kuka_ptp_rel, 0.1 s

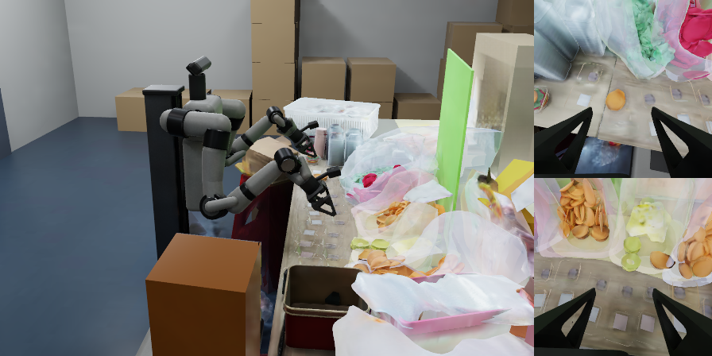R joints 4 18 10 -141 42 89 19, 518 -220 141, 67 7 -74, 11 -99 1, 90. L joints 17 25 45 -145 32 88 -11, 445 403 140, 69 12 -71, 17 -99 0, 89. Torso joints 560. Base. Camera 466 -1841 833, -9 93 -34, 99 10 0

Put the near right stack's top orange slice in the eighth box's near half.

R: GRIP(89.3)
SET_base({forward 4.9, left 0.9, turn_left 0.00})
